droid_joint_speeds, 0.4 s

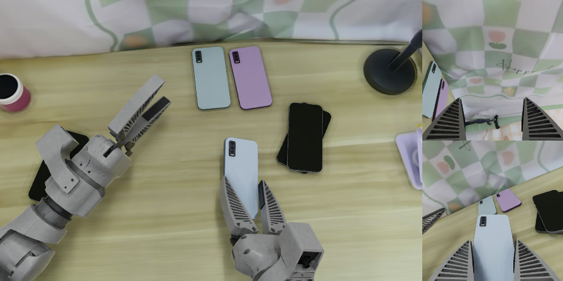R joints -119 -9 -20 -151 26 -32 -27, 397 -68 79, 86 18 -48, -3 -92 -40, 68. L joints 85 2 -17 -104 -93 56 -7, 542 80 160, 76 -65 9, -10 2 99, 95. Camera 255 13 773, 31 -3 -95, -2 -100 3

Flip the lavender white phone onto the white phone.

[-0.02, 0.22, 0.34, 0.13, 0.62, 0.18, 0.44, 0.58, 0.00, 0.00, 0.00, 0.00, 0.00, 0.00, 0.00, 0.20]
